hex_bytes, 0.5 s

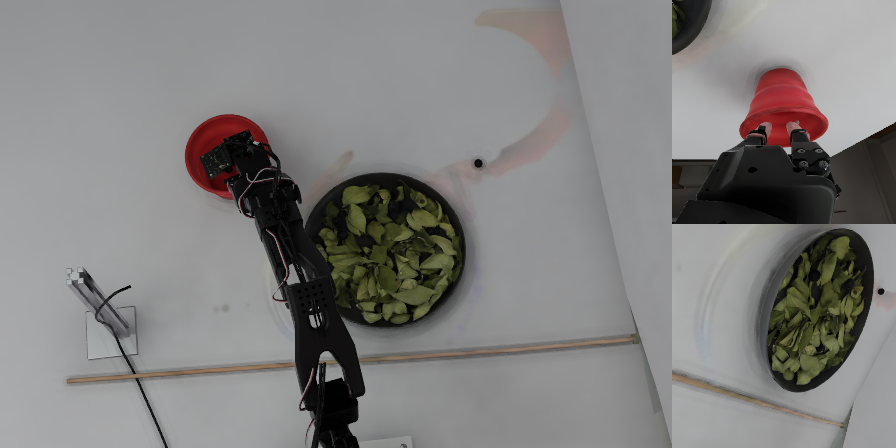R -128 1248 509, -29 80 52, -91 -7 -40, 16. Camera 1358, 0 94 34, 100 0 0

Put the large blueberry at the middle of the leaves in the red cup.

8D75D45D48D4A54513DA5
